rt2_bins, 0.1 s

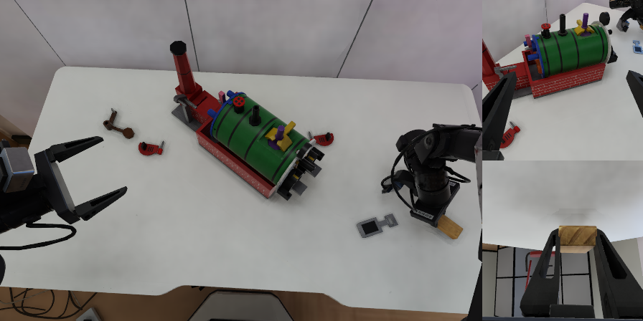R 317 -425 33, -33 -48 -81, 78 -63 6, 29. L 320 230 276, 55 -82 -14, -83 -56 -1, 97. Camera 146 11 729, 39 1 -92, 4 -100 0

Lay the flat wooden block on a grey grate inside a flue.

0 129 131 131 128 119 116 255 128 128 128 128 128 128 1
